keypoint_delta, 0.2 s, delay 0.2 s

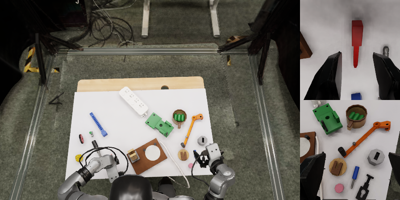R 237 986 165, -33 63 71, 92 5 38, 80. L -199 1131 118, -2 100 6, -95 0 -32, 38. Camera 1196, -1 92 38, 100 1 0

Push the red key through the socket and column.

R500500500 L498500504502500505493501503
